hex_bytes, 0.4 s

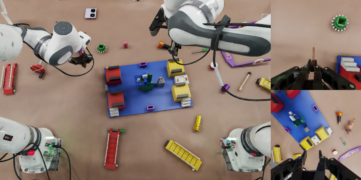R 181 711 459, 18 98 -6, 43 -3 90, 36. L -297 933 508, -4 100 8, 98 3 18, 9. Camera 1027, -1 94 35, 100 1 0

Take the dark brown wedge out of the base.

99768B8BF7BE7C965193486A7529F57FF806807FFC
